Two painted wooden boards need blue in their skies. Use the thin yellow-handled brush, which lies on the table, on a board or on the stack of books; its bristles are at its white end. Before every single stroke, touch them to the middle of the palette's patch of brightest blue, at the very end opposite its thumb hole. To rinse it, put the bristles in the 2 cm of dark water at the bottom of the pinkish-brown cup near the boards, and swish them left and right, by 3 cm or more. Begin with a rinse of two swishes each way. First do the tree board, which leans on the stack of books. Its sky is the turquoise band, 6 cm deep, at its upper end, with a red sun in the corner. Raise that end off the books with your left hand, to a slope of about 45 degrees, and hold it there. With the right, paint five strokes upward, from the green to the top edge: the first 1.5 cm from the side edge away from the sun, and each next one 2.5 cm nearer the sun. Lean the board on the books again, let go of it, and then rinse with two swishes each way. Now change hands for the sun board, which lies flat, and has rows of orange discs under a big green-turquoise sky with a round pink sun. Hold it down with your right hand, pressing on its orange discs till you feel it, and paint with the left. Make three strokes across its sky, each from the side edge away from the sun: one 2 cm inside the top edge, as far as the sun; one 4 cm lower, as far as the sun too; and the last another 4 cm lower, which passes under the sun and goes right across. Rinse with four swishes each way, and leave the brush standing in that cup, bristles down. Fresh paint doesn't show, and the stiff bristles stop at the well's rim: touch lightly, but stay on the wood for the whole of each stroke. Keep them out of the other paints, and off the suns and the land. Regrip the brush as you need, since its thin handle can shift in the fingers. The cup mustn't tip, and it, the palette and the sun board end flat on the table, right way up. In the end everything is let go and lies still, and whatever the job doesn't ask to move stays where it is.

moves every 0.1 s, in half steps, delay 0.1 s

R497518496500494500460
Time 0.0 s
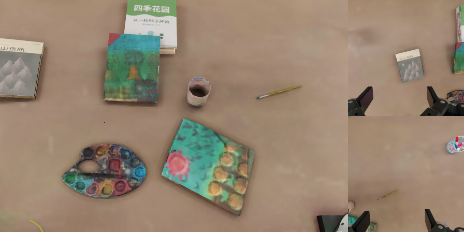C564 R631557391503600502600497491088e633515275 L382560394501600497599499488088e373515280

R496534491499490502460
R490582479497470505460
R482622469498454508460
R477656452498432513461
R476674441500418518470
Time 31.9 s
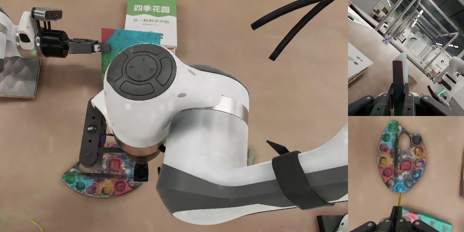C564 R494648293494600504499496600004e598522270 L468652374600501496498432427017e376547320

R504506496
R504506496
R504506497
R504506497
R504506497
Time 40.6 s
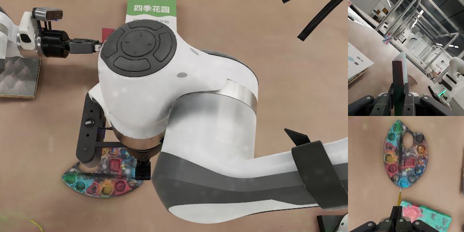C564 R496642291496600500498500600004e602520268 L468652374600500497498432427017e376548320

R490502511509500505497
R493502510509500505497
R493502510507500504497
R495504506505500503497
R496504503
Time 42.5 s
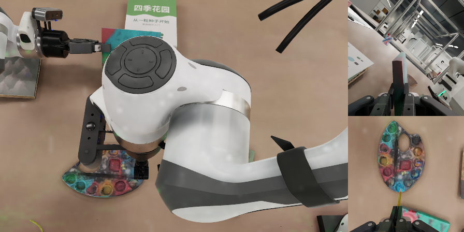C564 R494647294494600504498496600004e599522270 L468652374600500497498432427017e376548320

R500514496
R505510491
R506510492
R506510492
R506510492
R506510492
R507484504
R507460513
R514430561498504504497
R522404607497506510497
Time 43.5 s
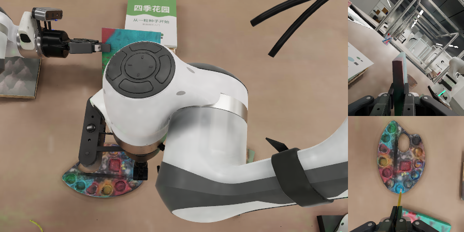C564 R494648294493600504498496600004e599522271 L468652374600500496498432427017e376548320

R532398653495510520497
R542406678492510525497
R545424686491512531497
R543442685491512536497
R536458673492510534497
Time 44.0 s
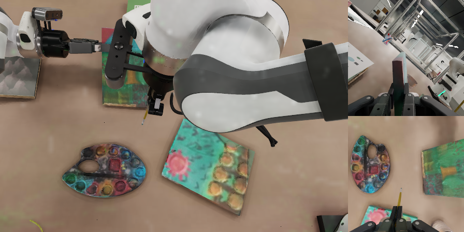C564 R500634325480598503508498600004e607519272 L468652374600500497498432427017e376548320

R530468663492506529497
R513476634494502521497
R494484614494500517497
R479480581494496512497
R474472556493496510497
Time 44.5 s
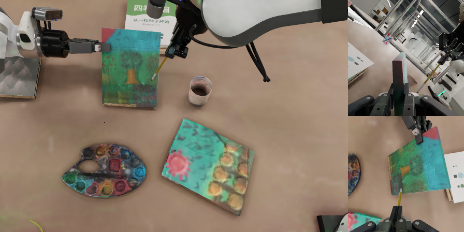C564 R508630352468595504515501599004e611520279 L468652374600500497498432427017e376548320

R475464541494494508497
R481456533493494505497
R486454531492494503497
R489456530492494503497
R492460529492494503497
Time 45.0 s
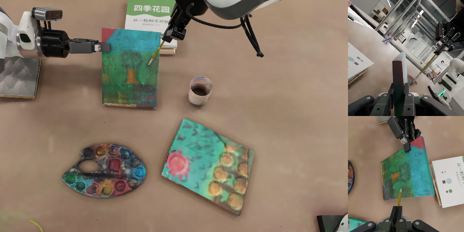C564 R506626362465594505515501599004e610522283 L468652374600500497498432427017e376548320

R494464530492492503497
R494472521492492503497
R494480512492492503497
R491486504494494504497
R491488500495494502497
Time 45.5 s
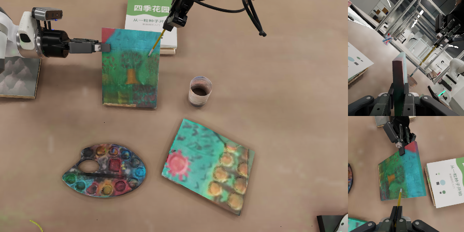C564 R507622366465594504515501599004e610523284 L468652374600500497498432427017e376548320

R491488500495494502497
R491486500495494502497
R491488500495494502497
R493492501495496502497
R496496500
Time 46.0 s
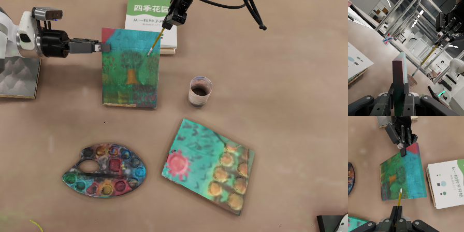C564 R506621366465594502513503599004e609523284 L468652374600500497498432427017e376548320

hold
hold
hold
hold
hold
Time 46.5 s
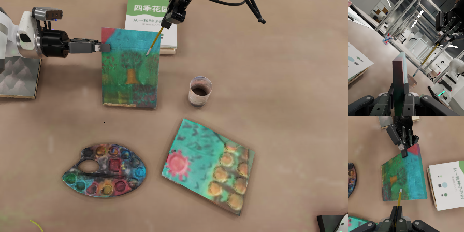C564 R505621366465594500512504599004e609523285 L468652374600500497498432427017e376548320

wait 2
R500498496503502499497
R496496489505502498497
R497500510505502498497
R501506534505504498497
R505512552505504498497
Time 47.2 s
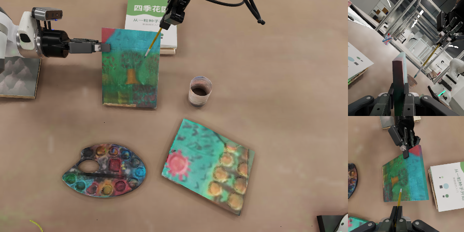C564 R505620365464593500512504599004e609523285 L468652374600500496498432427017e376548320

R507520566505504498497
R510518559504502496497
R511510548504500496497
R511496539504500496497
R512488542506500496497
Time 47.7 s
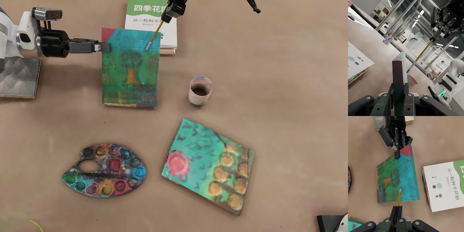C564 R505621372464593500514505599004e608526289 L468652374600501497498431427017e376548320

R515482546507500495497
R514482547507498495497
R512482547505498494497
R511484546505498494497
R511484546505500494497
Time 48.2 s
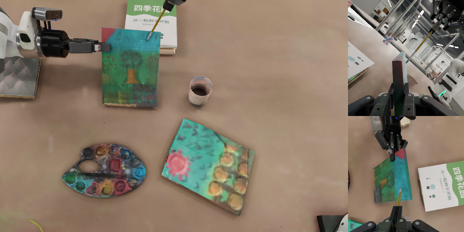C564 R506617377463593501514505599004e608526291 L468652374600501497498431427017e376548320

R511484546505500494497
R511490539505500494497
R510494534505498494497
R508478506505498494497
R506460479505498494497
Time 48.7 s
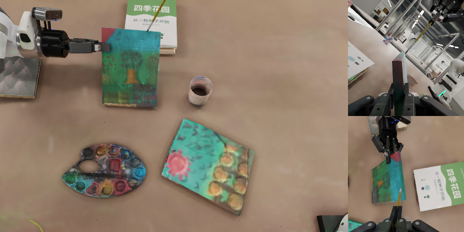C564 R507613382463593501514505599004e608527292 L468652374600501497498431427017e376548320

R506460436506498492497
R503462396506500492497
R501488348507498486497
R502514315507498481497
R500538301509498478497
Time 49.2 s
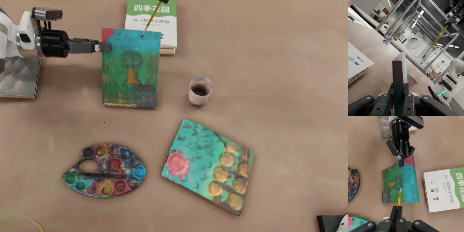C564 R503607368464593499510505599004e609523285 L468652374600501497498432427017e376548320

R501552303513496475497
R500562314515496474497
R498566322517496475497
R495570329516494477497
R490574334515494479497
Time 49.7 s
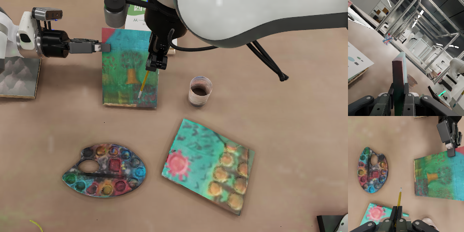C564 R498616332478598497504504600004e610518272 L468652374600501497498432427017e376548320

R489582344514494480497
R486588354514496485497
R488592386514498489497
R488596413512498495497
R492582453510500498497
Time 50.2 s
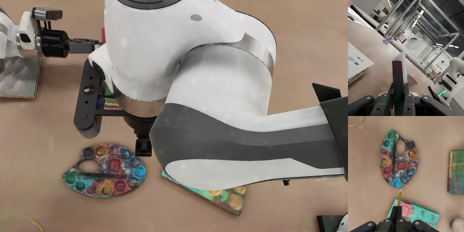C564 R495632297493600500498500600004e605519267 L468652374600501497498432427017e376548320

R495566484508502502497
R495540502507504504497
R495520509509502505497
R495508511509502505497
R496502512509502505497
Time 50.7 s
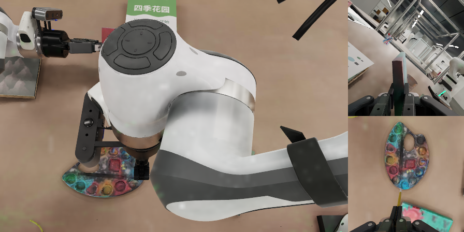C564 R495642291495600499497501600004e601521269 L468652374600501497498432427017e376548320

R497502510509502505497
R497502510509502505497
R500502509507502504497
R503502504505502503497
hold
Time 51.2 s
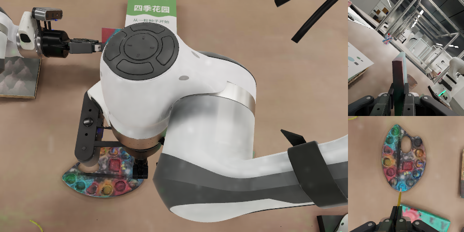C564 R494642293493600502498498600004e601521269 L468652374600501497498432427017e376548320

R504498500
R504496500
R504494500
R504494502
R502496501
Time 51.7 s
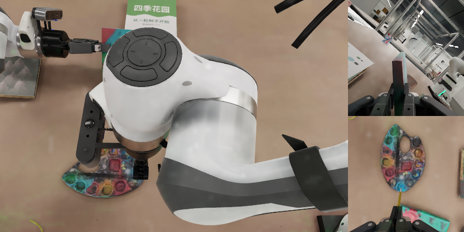C564 R494643293493600503499497600004e601521269 L468652374600501497498432427017e376548320

hold
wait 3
R497516501
R495532502499500497497
R490540502
R483546503
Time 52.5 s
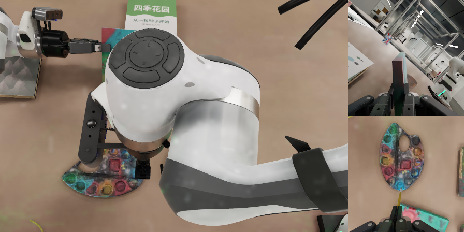C564 R495643293494600504499496600004e601520268 L468652374600501497498432427017e376548320

R483544503
R484540501
R492528498
R498520495
R498514495
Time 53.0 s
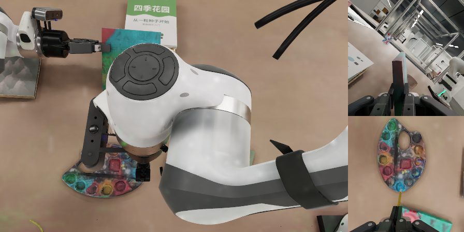C564 R495648293494600504499496600004e599522270 L468652374600501497498432427017e376548320

R498514495
R498514495
R498514495
R497488505
R496464516
R497434563499502506497
R499406609497504510497
R505402653495508518497
R513412674493510523497
R518432682491512527497
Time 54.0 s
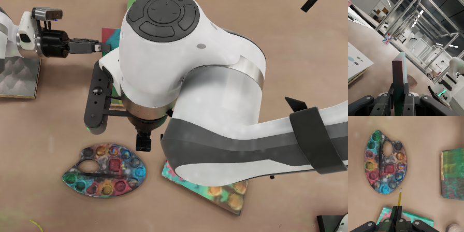C564 R495638309487599506503495600004e603520271 L468652374600501497498432427017e376548320

R513448682491512531497
R505462673492510529497
R496468666492508529497
R485482640491504522497
R475494620492500516497
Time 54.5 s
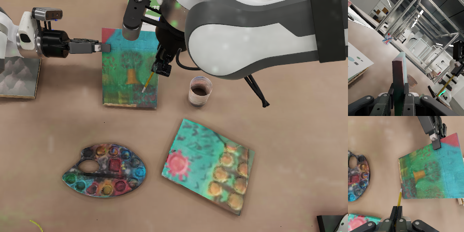C564 R501629344472596506514498599004e608520277 L468652374600501497498432427017e376548320

R470490586493496510497
R469480561494494508497
R472470542493494505497
R480462535491494504497
R486462531490494502497
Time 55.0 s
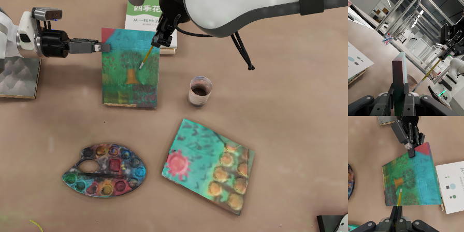C564 R500627359467594507516498599004e607523283 L468652374600501497498432427017e376548320

R489464530490494502497
R489468530490494502497
R489472530492494503497
R489482521492494503497
R489490512490494502497
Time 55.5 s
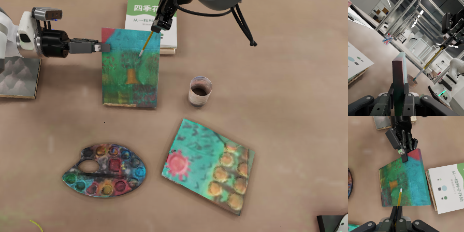C564 R500621364467594508516498599004e607524284 L468652374600501497498432427017e376548320

R490496506490494502497
R489496504490494502497
R489496504492494503497
R492496503492494503497
R492496503492494503497
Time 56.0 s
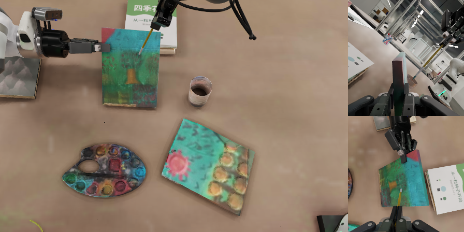C564 R499620365467594506515499599004e607524285 L468652374600501497498432427017e376548320

R494498504495496502497
R493498501
R495500497
R496500494
R498500495
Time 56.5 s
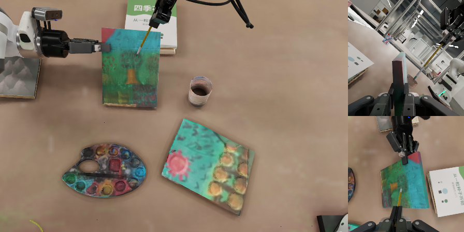C564 R498620365466594503513502599004e606526287 L468652374600501497498432427017e376548320

hold
hold
R504500500
R504500500
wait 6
R503504520
R504508540
R505516556
R502522566
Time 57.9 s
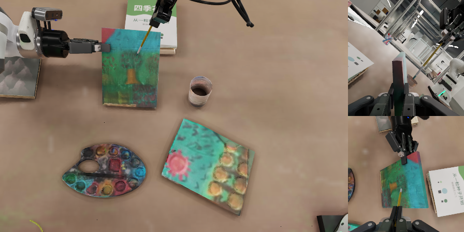C564 R499620367466594503514502599004e606526288 L468652374600500497498432427017e376548320

R500516558
R497506546
R497494541
R499488547
R501482552
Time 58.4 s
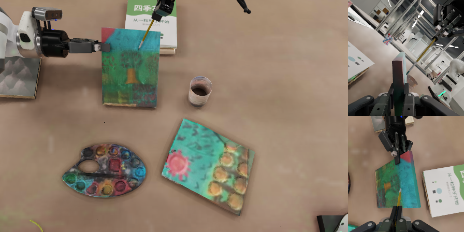C564 R500621373466594502514503599004e606528291 L467652374600500497498431427017e376548320

R502482553
R501482552
R501484552
R502484550
R503484551
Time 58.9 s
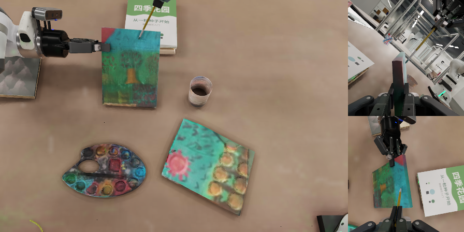C564 R501616378465594502514503599004e606529293 L468652374600500497498431427017e376548320

R502488544
R502494539
R499478511
R498460486
R499460441503496495497
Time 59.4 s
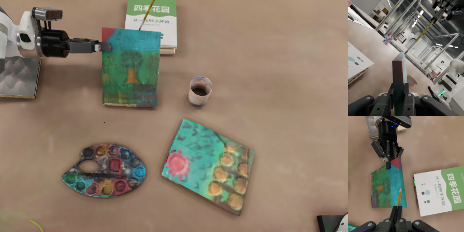C564 R501612381465593502514503599004e606530294 L468652374600500497498431427017e376548320

R499460401503498495497
R501486352503496490497
R504512318503498486497
R505536303505496480497
R507550304511496479497
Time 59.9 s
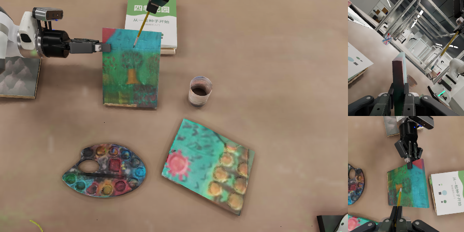C564 R497608360469595498509505600004e607524284 L468652374600500496497432427017e376548320

R507560313514494478497
R507564322514494476497
R505568330514494478497
R500570336514494478497
R497578346514494482497
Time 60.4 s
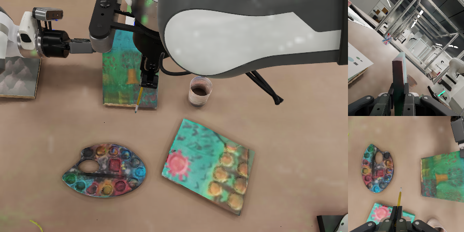C564 R495619324483598498503503600004e608519272 L468652374600500496497432427017e376548320

R495584354513494484497
R495586385512496490497
R492588413511498496497
R491576455509500500497
R490562484508502502497
